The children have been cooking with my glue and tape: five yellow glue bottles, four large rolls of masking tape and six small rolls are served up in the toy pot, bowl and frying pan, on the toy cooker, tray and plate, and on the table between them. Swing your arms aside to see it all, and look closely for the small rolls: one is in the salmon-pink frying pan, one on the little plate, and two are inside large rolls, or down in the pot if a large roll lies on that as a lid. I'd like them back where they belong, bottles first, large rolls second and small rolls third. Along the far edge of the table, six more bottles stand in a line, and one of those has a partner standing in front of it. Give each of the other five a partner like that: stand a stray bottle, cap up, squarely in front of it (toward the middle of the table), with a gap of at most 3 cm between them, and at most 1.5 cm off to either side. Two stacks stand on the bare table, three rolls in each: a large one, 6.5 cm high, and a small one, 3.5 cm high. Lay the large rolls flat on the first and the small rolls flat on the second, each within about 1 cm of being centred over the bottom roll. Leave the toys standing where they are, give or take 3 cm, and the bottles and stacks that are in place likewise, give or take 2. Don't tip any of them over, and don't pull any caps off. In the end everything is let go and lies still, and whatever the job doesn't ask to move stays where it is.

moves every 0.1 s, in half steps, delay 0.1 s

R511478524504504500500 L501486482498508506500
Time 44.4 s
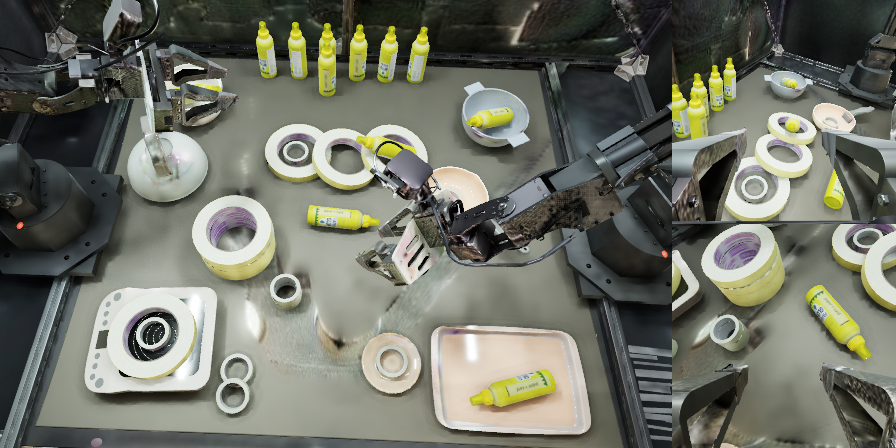C562 R514656322437573526443478421055 L467625370593522528468516593056

R522456547508506500500 L504476462499516514500
R541424572512508497500 L493470438497524528500
R558410590514510493500 L479472423496532540500
R582408588513510487500 L448474414492536550500
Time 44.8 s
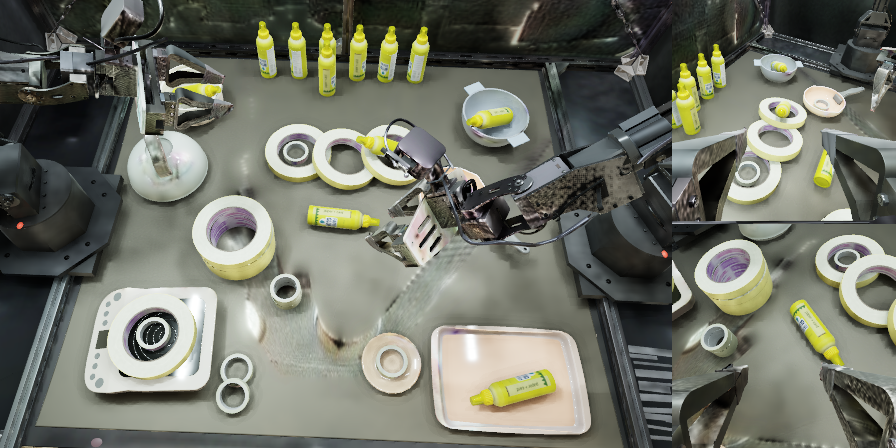C562 R521644333440573534441488420055 L463623360589542516478510597056

R598410584509506484500 L426470411488536553500
R617420567505498480500 L396464416492536554500
R627426554501494478500 L375466429498534556500
R637440530495484476500 L366464452502528550500
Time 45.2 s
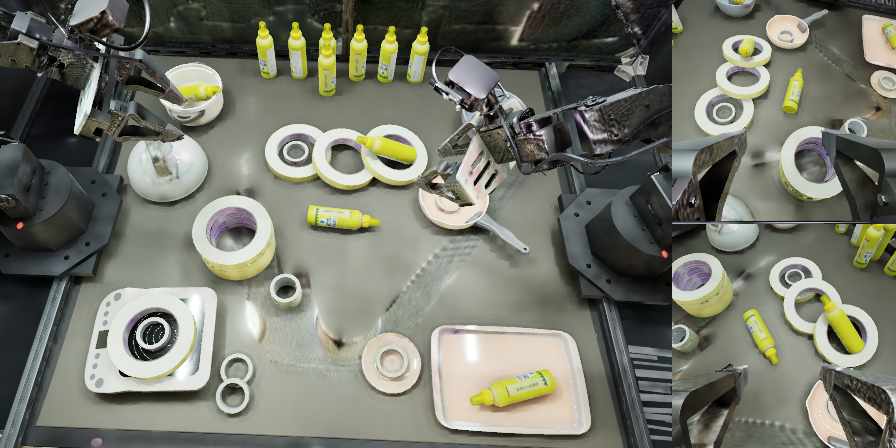C562 R539630343447577535443499418055 L447619349574567499493509599056

R643450512493476476500 L368468466504524544500
R644458490489464480500 L397482483504516536500
R643462470489454482500 L422494491503510532500
R630472456489450488500 L458498496501506518500
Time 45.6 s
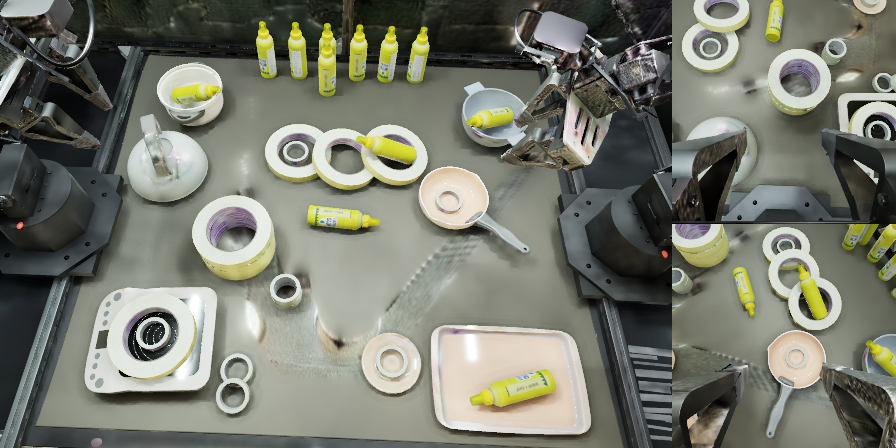C562 R567620341450585518469502405055 L427617344553584494502506600056

R616478447490446494500 L484494497500504508500
R584486450492454498500 L498492498
R558490457494464498500 L504494498
R529496473496480498500 L504494498
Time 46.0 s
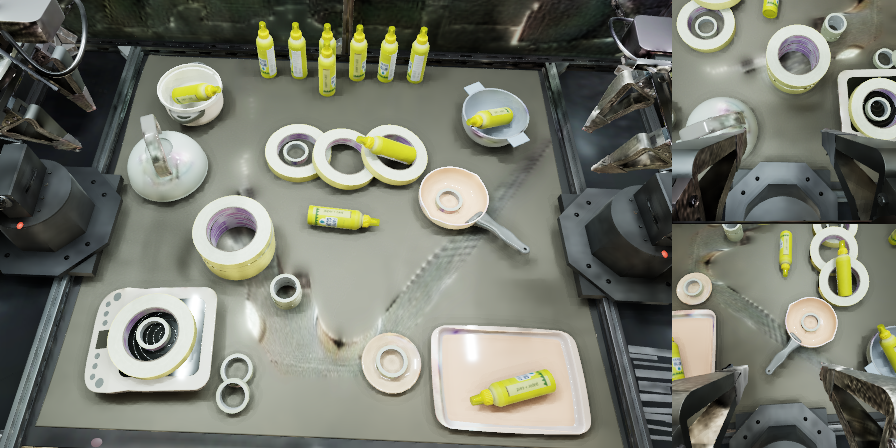C562 R582617334448586503495500400055 L425617344551586494503505600056

R509500488496492498500 L504494498
R498500494 L504494498
R496502498 L502496500
R494502500
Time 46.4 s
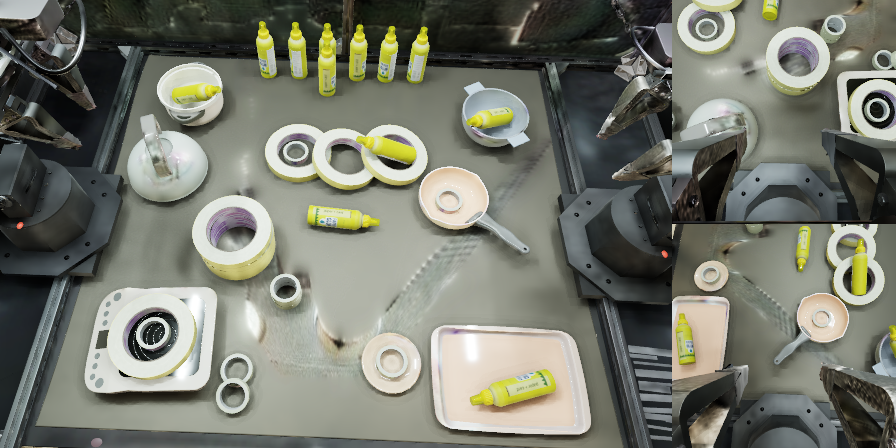C562 R584616332448586499499499400055 L426617344552585493503506600056

R494502500
R494500500
R496500500
hold
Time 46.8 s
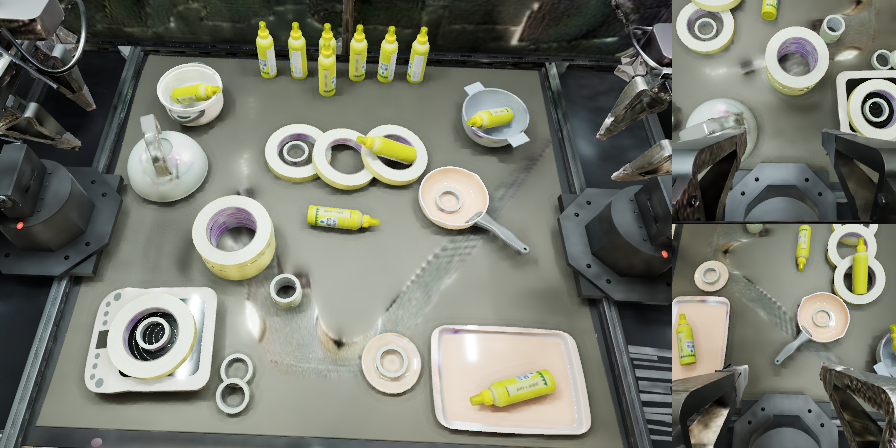C562 R583617332449586499498498400055 L426617344551585493503506600056

hold
hold
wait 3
R481506517502506492489
R461516534503510482489
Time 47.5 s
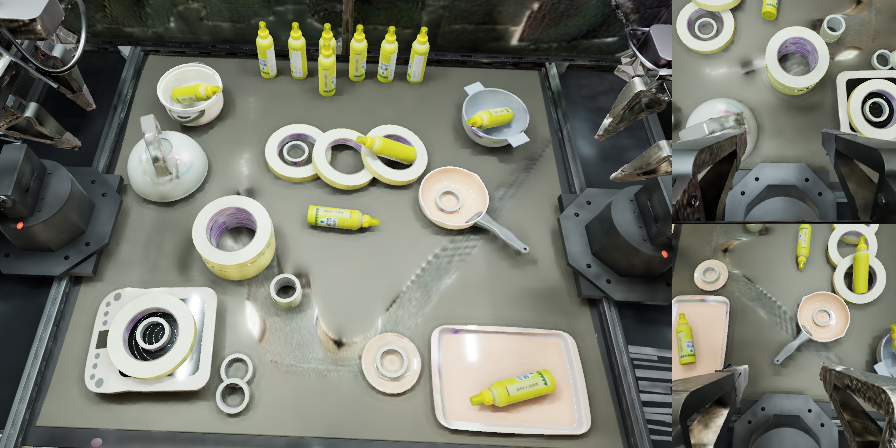C562 R582617333450587500498499400051 L426617344551585493503506600056

R438536555503514470494
R429550565500512464500
R417562574498506464500
R413564578497502466500
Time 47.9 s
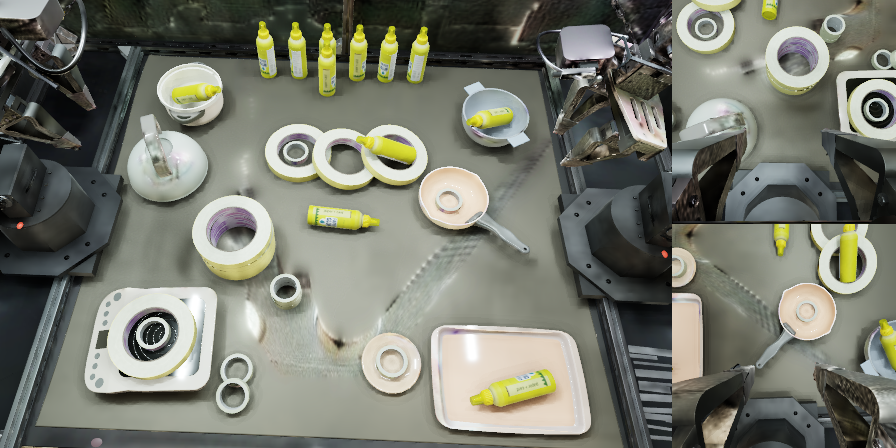C562 R570626344470595503492501400045 L426617344551585493503506600056

R409570580497496472500
R406568582495492478500
R404570582497488484500
R404570584498488490500
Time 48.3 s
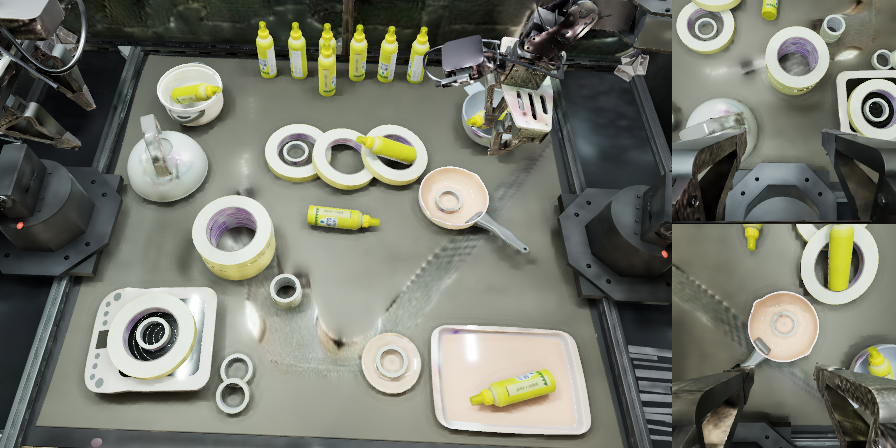C562 R553640358487599499496499400045 L426617344551585493503506600056

R404570582500484496500
R404568582502484502500
R411564572502484506500
R417560562504484508500
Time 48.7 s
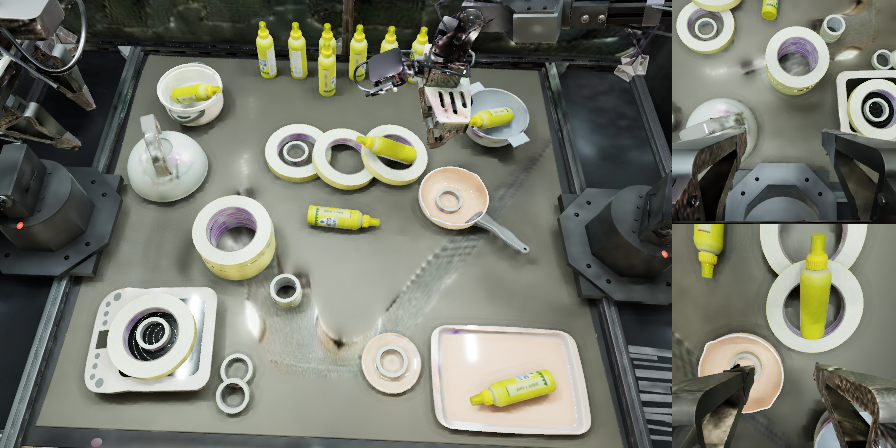C562 R536656372491600498507498400045 L426617344551585493503506600056

R442544539504488508500
R463530518504490508500
R482504507504496506500
R490488502502498506500
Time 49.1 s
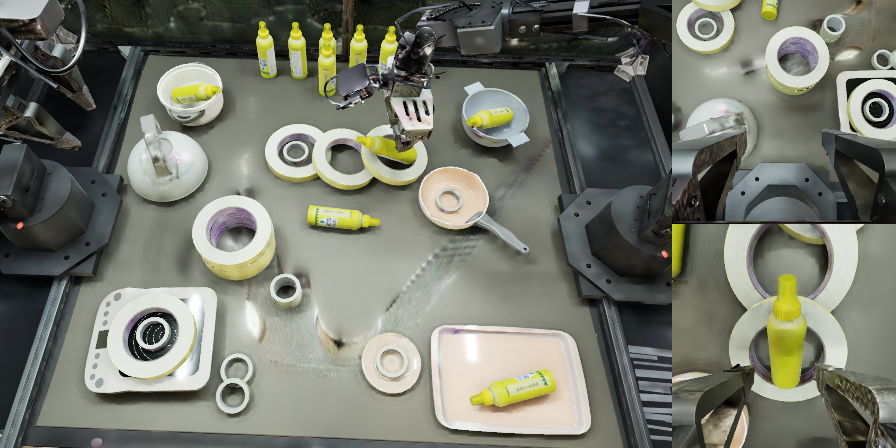C562 R529666377490599498513499401045 L426617344551585493503506600056

R494478500502498506500
R496478498502498506500
R496476500502500506500
R496476500502500506500
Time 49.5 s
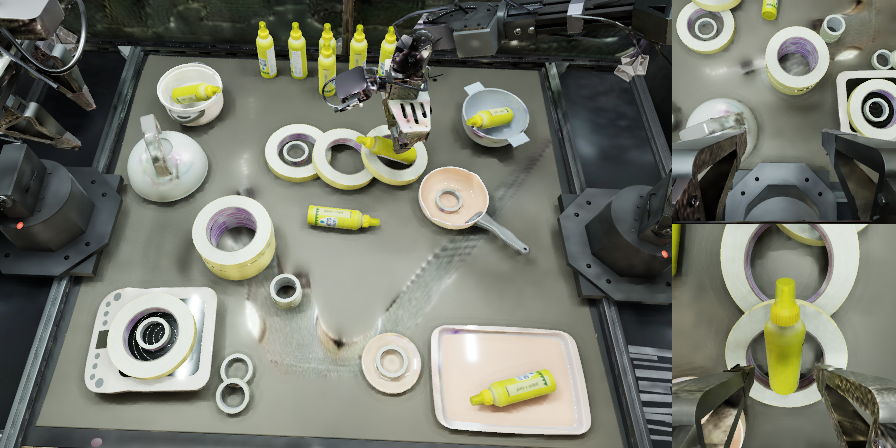C562 R529666377490599498513499401045 L426617344551585493503506600056

R496476498502498506500
R498480500
R500488498
R500494498
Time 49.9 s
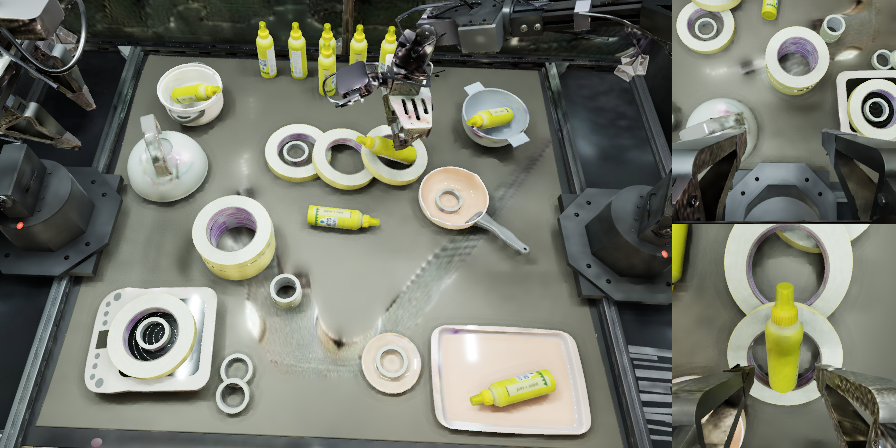C562 R528664377487599499513500401045 L426617344551585493503506600056

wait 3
R502504498
hold
hold
R504532496500502496500
R508566490498500494500
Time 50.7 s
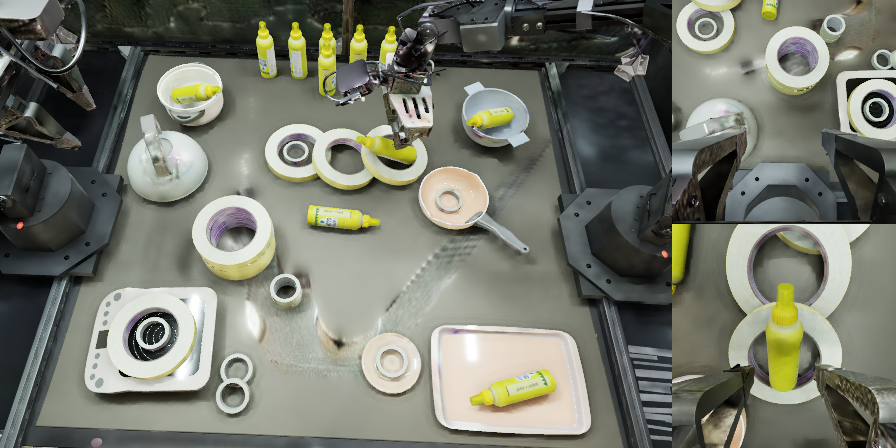C562 R528664377487599499513501401045 L426617344551585493503506600056

R508574490498500494500
R502566492
R496540498500500498500
R492520502502500502500
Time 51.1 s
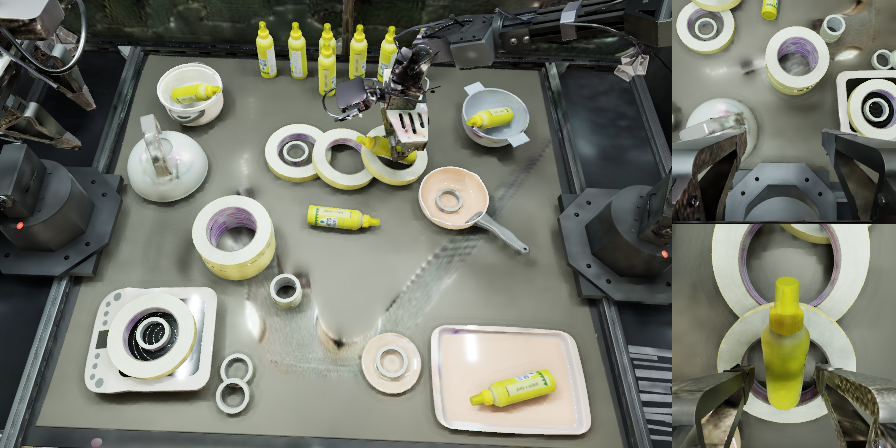C562 R527673377487599499513501401045 L426617344551585493503506600056

R496510502
R500510500
R504510498
R506512496
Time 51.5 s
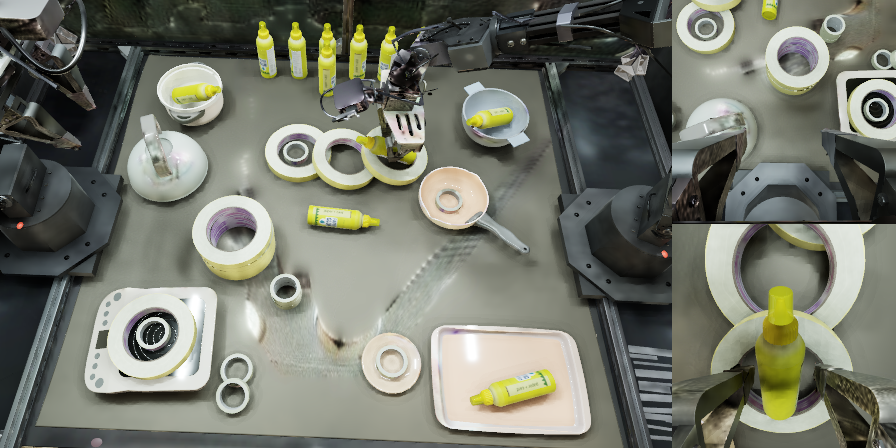C562 R527673378486599500513502401045 L426617344551585493503506600056

R506512496
R506512496
R502506496
R502504498
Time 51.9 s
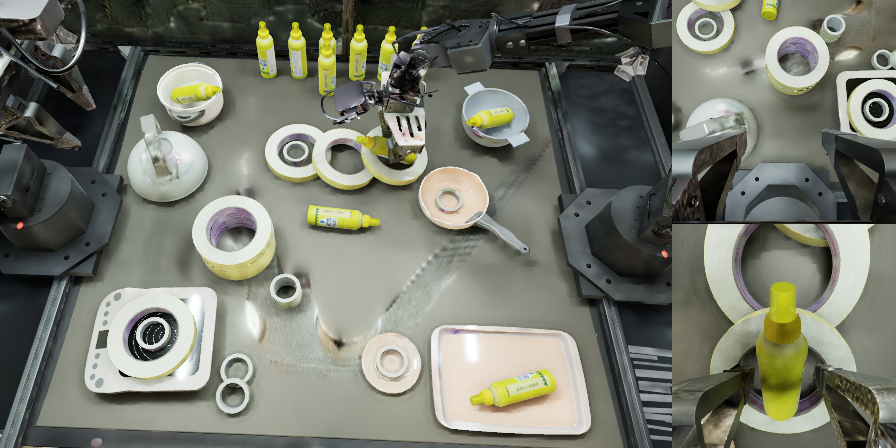C562 R527674377487599500513502401045 L426617344551585493503506600056

hold
hold
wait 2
R500502500500500500474
R500500500500500500474
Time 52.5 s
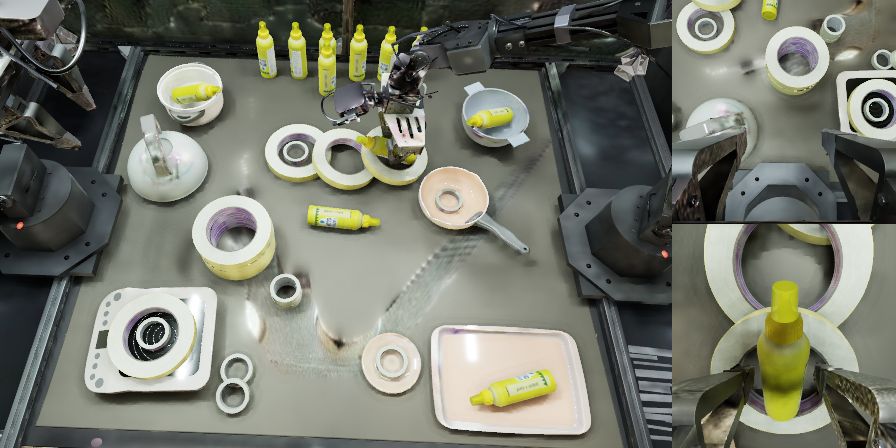C562 R527674377487599500513502401034 L426617344551585493503506600056

R498498500500500500485
R500500500500500500491
R500500500500500500491
R498498500500500500492
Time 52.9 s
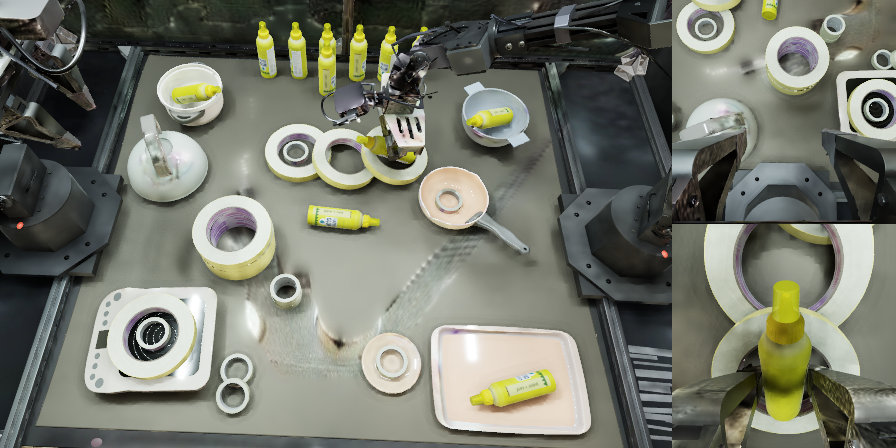C562 R527674377487599500513501401029 L426617344551585493503506600056

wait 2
R488456501502500504490
R480416505504500508490
R473402527520522507490
R472410547534544504490
R471438569550566506490
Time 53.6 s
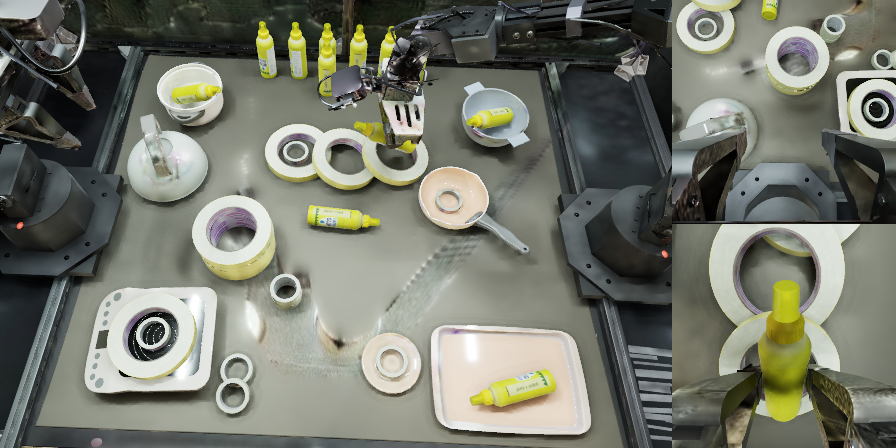C562 R525663381489598514492513401028 L426617344551585493503506600056

R470458583560576509490
R472472591567578521490
R476480593569576529490
R476482599568568543490
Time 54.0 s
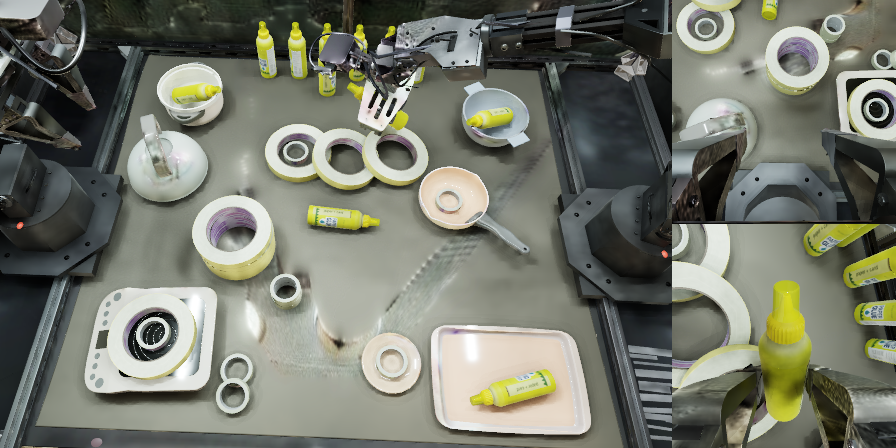C562 R522660394496587549447540425028 L426617344551585493503506600056

R479484603566562551490
R483492607559550559490
R487496607555542566490
R482504597545530566490
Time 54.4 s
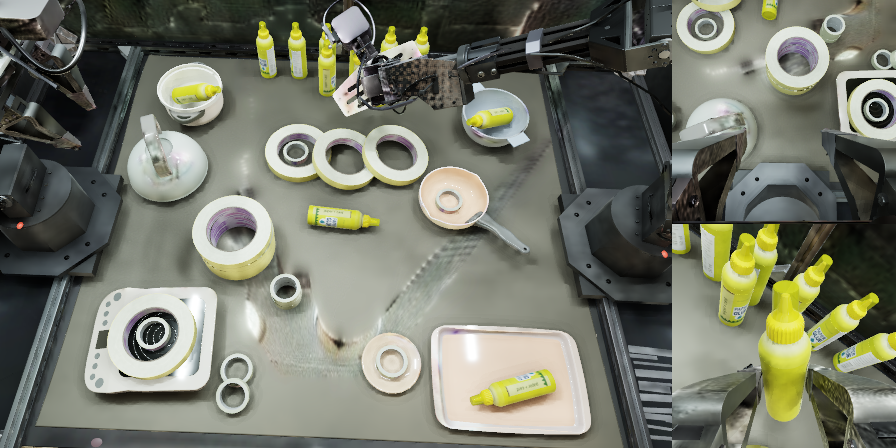C562 R517660410492562578411530467028 L426617344551585493503506600056

R486514589537522562490
R483520559524508545490
R480520535517500531490
R485506515511496514490
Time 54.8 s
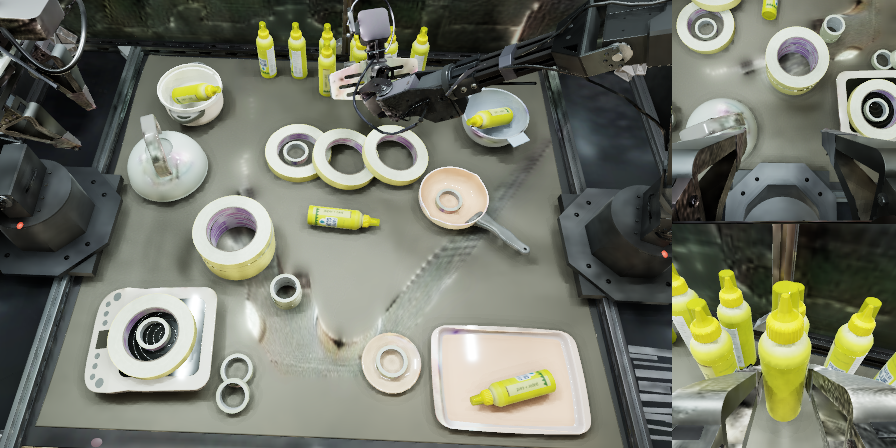C562 R514664421483545588402502480028 L426617344551585493503506600056

R494498510506498504490
R502494508
R504490508
R504490508
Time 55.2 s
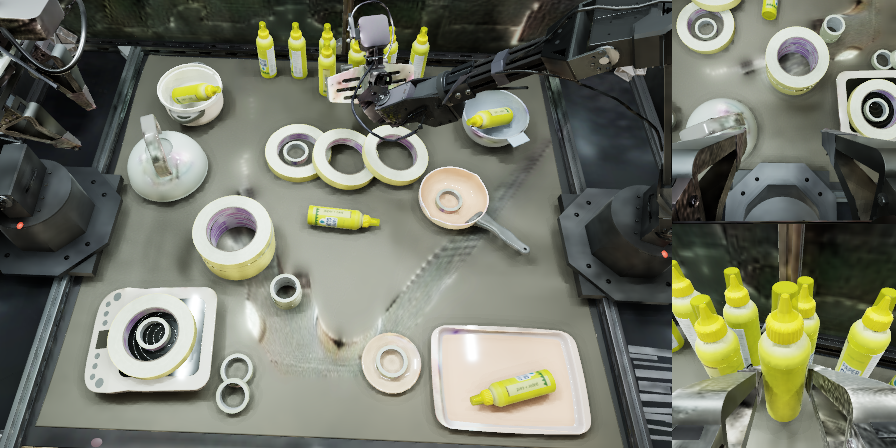C562 R513665421482543588402501479028 L426617344551585493503506600056

R504490508
R504492508
R504494506
R502494504
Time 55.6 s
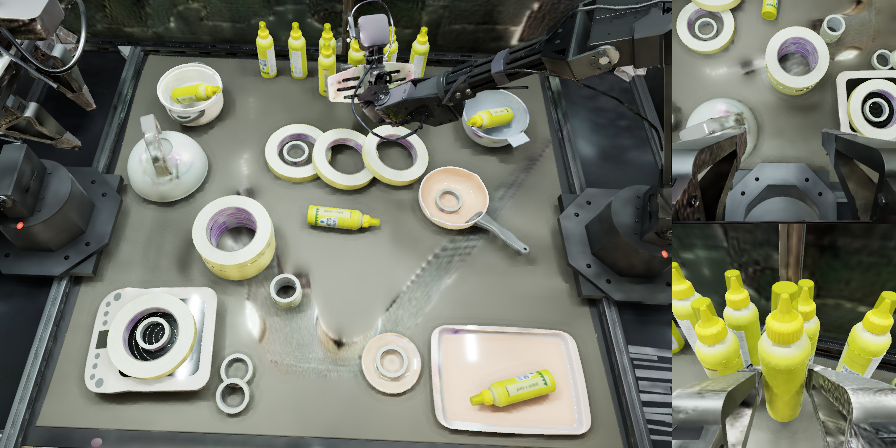C562 R513664422482542589402502479028 L426617344551585493503506600056

R500494502
hold
R502496502
hold
hold
R500494500
R498496498
R498496500
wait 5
R506526498500500498490
R512554499500500494490
R506548500500500496490
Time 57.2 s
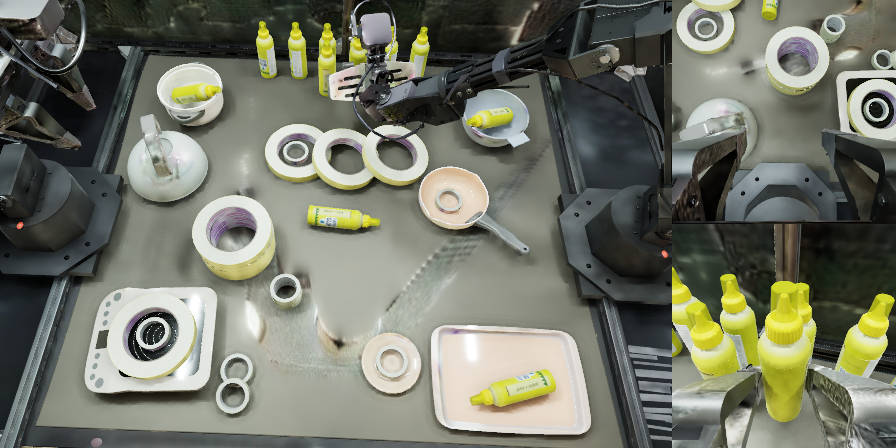C562 R514666422482541589402501479029 L426617344551585493503506600056

R498532502500500498490
R500518502
R498516500
R498514500
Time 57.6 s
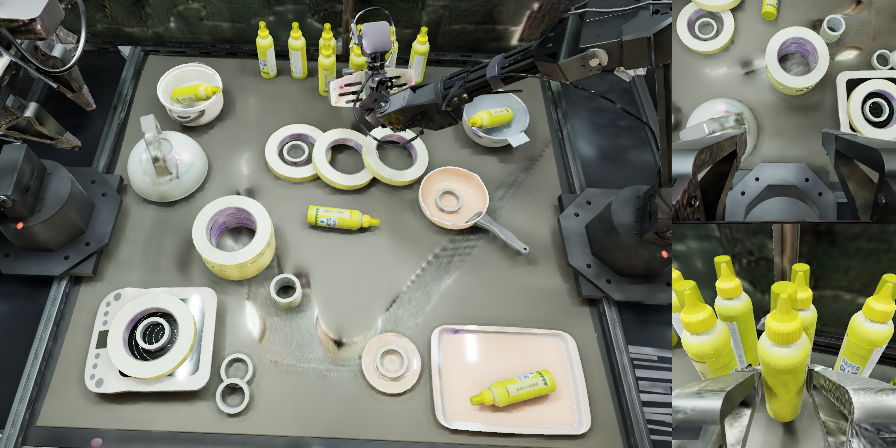C562 R514668422482541589402501479029 L426617344551585493503506600056

R500516500
R498514500
R498514500
R500510500
R496502500
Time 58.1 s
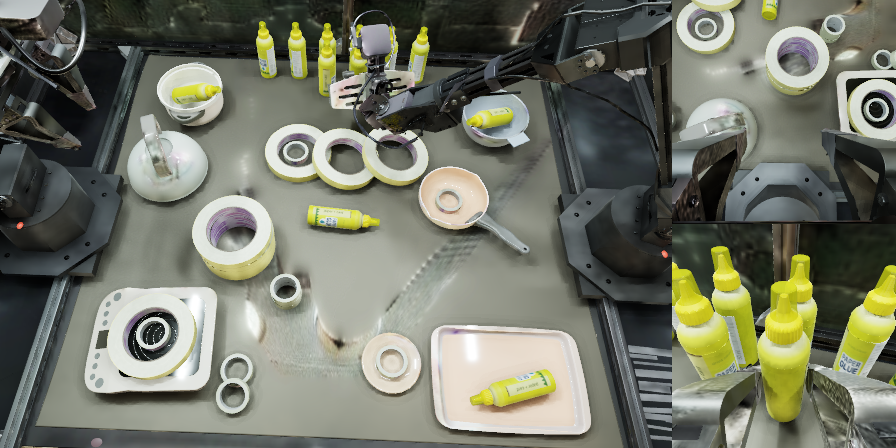C562 R514670422482542589402502479029 L426617344551585493503506600056

hold
hold
hold
hold
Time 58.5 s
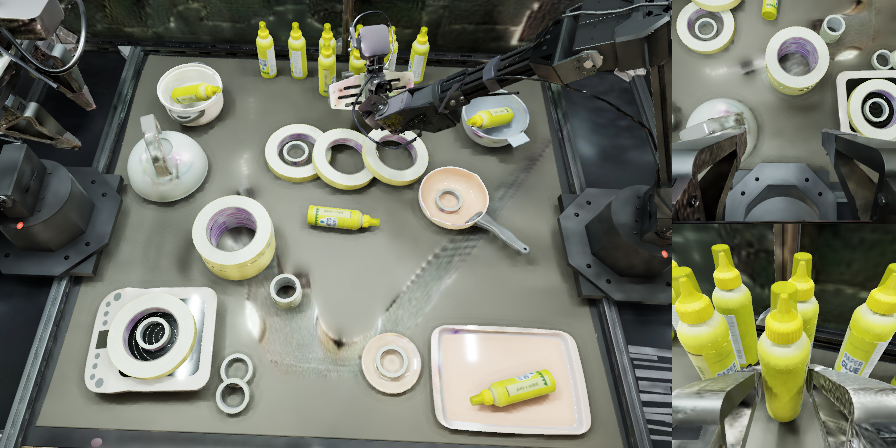C562 R514670422482542589402502480029 L426617344551585493503506600056

hold
R502500500500500500527
R502500500500500500527
R500500500500500500518
hold
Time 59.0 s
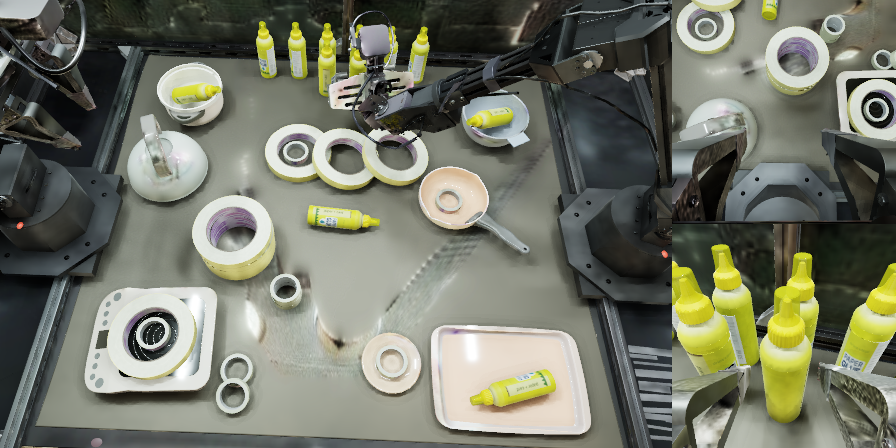C562 R514670422482542589402502480054 L426617344552585493503506600056

R505478472500498500500
R508454444
R518438403498496494500
R524440371495492486500
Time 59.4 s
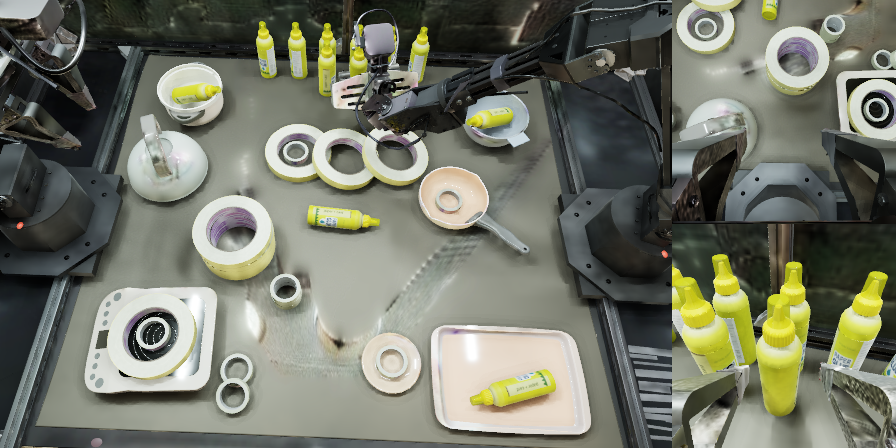C562 R516664416483542589402502480054 L426617344552585493503506600056

R533456350493488474500
R545468346491488466500
R551482342486486459500
R551488342482484457500
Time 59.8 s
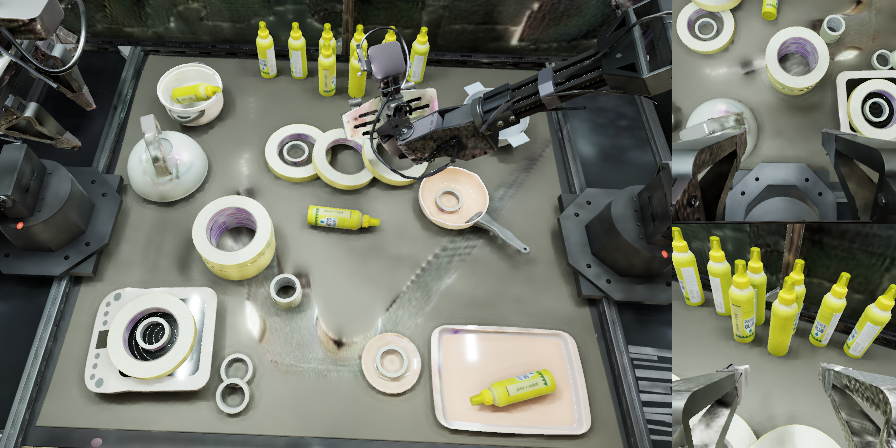C562 R521657390485550586406520472054 L426617344552585493503506600056

R549492342478480455500
R549494342474476455500
R545492340470472455500
R541494338468468455500
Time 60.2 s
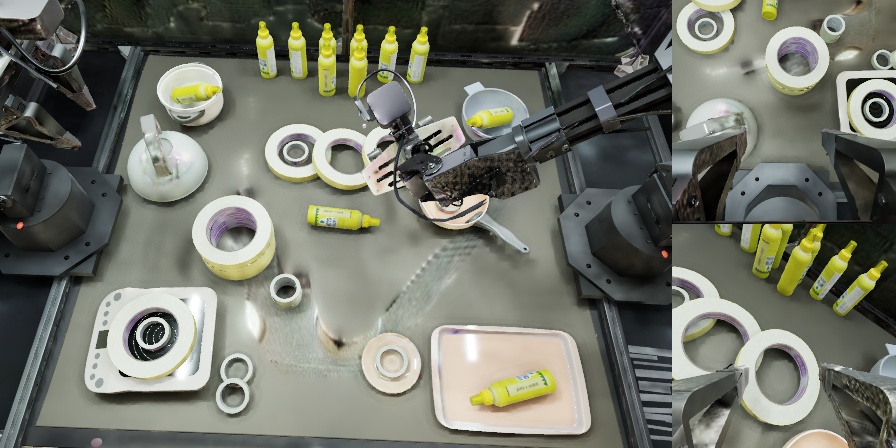C562 R529655362490565575420540455054 L426617344552585493503506600056

R543500338464466454500
R545506336462462452500
R551518338460460446500
R555524339459458442500
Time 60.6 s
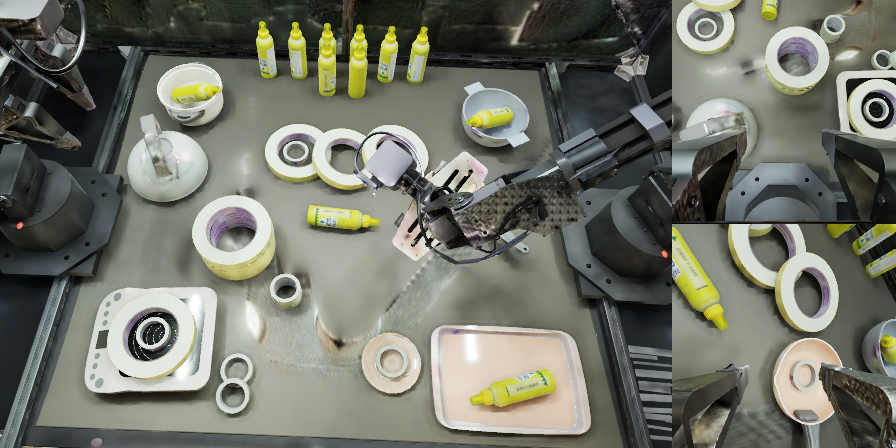C562 R539656331500584555453548426054 L426617344552585493503506600056

R555524339455454442500
R557524339451452442500
R557524337447450442500
R559526339445450442500
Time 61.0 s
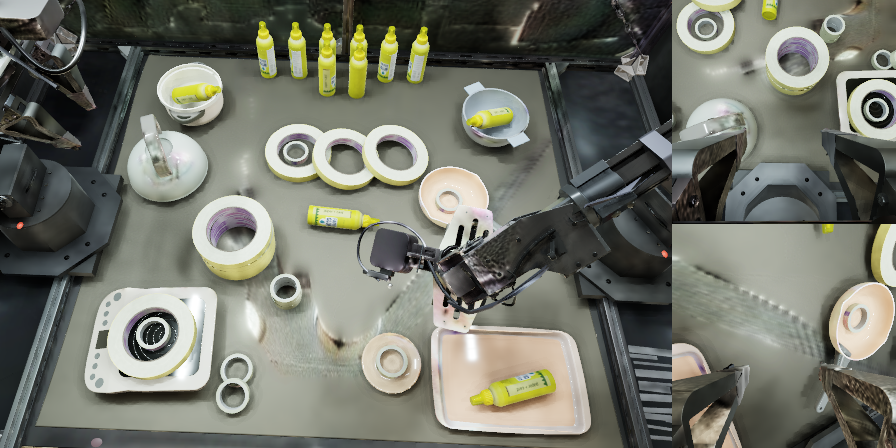C562 R549660304519593531495533406054 L426617344552585493503506600056

R562534353448452446500
R562538365450456450500
R552542408462470466500
R540540444475484479500
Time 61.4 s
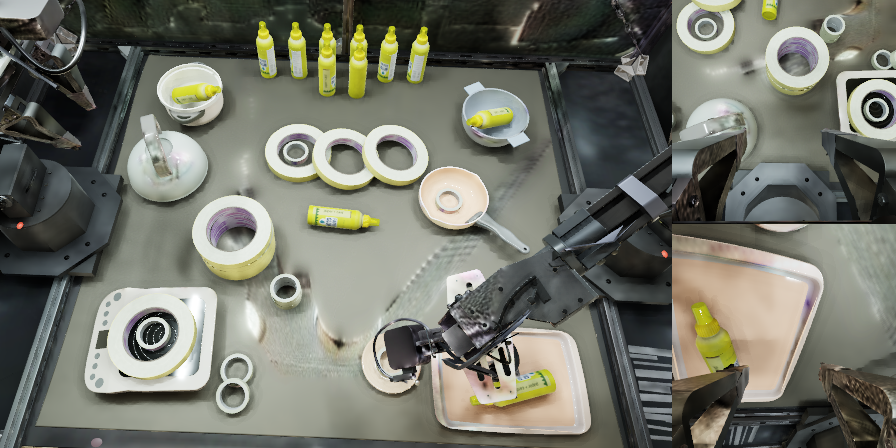C562 R558665286537592515523507403054 L426617344552585493503506600056

R525528475488494491500
R516518489494498494500
R512510495
R510510496
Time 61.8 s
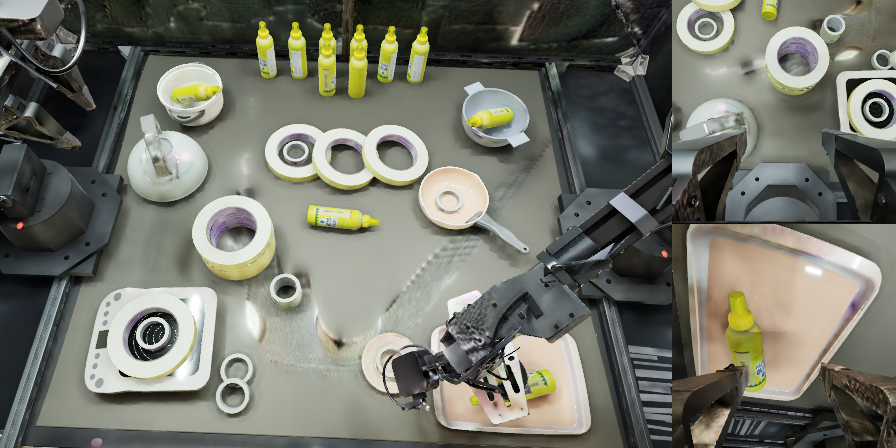C562 R559667283539591510524501403054 L426617344552585493503506600056

R512510497
R510508498
R508506500
R504504500
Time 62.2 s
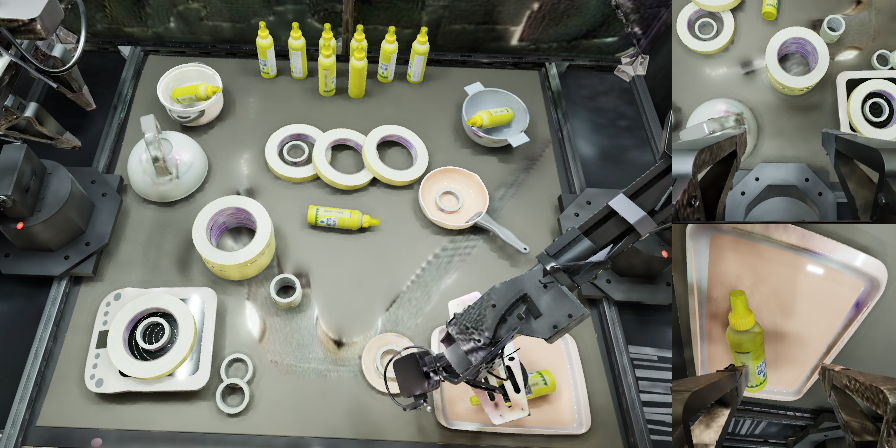C562 R560668283540591510525500403054 L426617344552585493503506600056

R504502500
hold
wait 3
R525524479504498496500
R550546460506498494500
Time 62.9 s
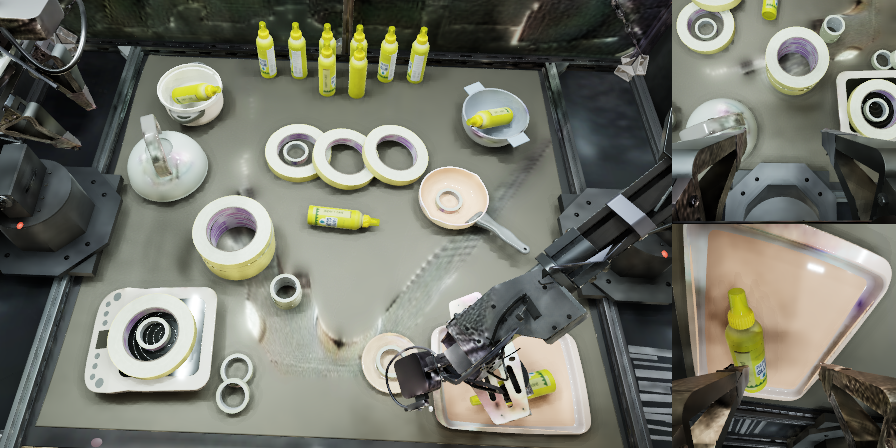C562 R562671281542590511525500403054 L426617344552585493503506600056

R554552458504498496500
R545550468
R519536487500502502500
R498518494496504506500
